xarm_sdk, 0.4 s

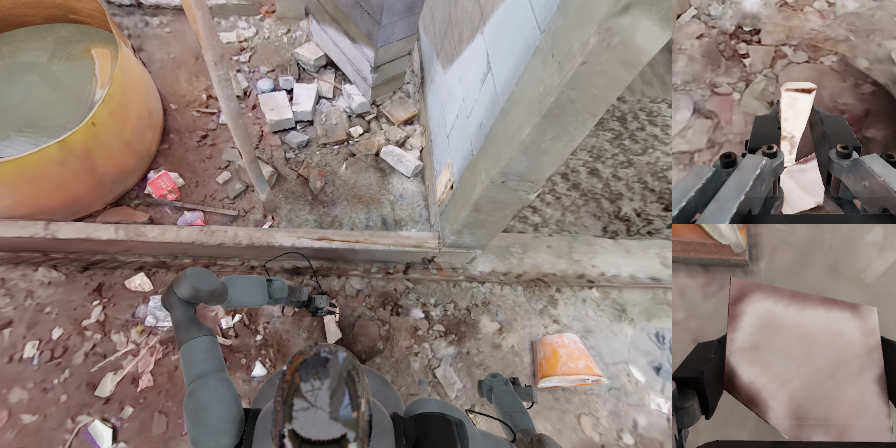R 76 -742 60, -7 -63 -78, -100 10 1, 75. L 363 -24 177, -7 -76 -65, -100 9 0, 17. Camera 70 -11 1577, 43 0 -90, 3 -100 1
right.set_servo_cartesian([75.7, -741.8, 60.5, 179.3, -39.0, -95.2])
right.set_gripper_position(695)
left.set_servo_cartesian([363.0, -24.5, 176.9, 179.9, -49.4, -95.1])
left.set_gripper_position(161)

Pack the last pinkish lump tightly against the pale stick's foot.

right.set_servo_cartesian([80.3, -747.8, 71.2, 179.9, -39.7, -95.2])
right.set_gripper_position(322)
left.set_servo_cartesian([362.8, -24.5, 176.8, 179.9, -49.5, -94.9])
left.set_gripper_position(0)
